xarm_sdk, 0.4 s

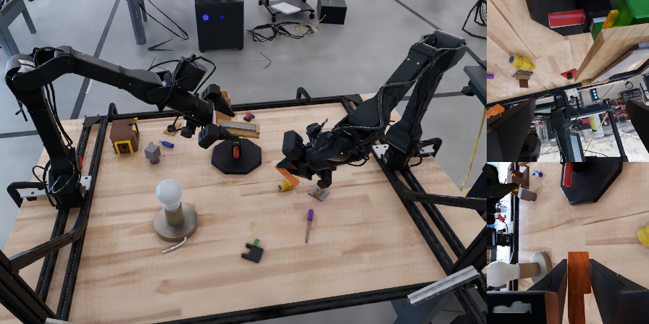R -67 -97 125, 41 71 -58, 0 -63 -77, 18. L 85 15 158, 4 -79 -61, 97 -12 22, 79. Camera -659 95 726, 72 -11 -69, -15 -99 0
right.set_servo_cartesian([-66.5, -97.0, 125.4, -126.9, -15.0, -18.9])
right.set_gripper_position(189)
left.set_servo_cartesian([85.0, 15.2, 158.3, 160.6, 49.4, 67.8])
left.set_gripper_position(838)

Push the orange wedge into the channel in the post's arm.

right.set_servo_cartesian([-62.1, -103.6, 129.7, -124.5, -11.2, -24.0])
right.set_gripper_position(0)
left.set_servo_cartesian([63.3, 1.4, 164.9, 152.7, 47.0, 63.5])
left.set_gripper_position(415)
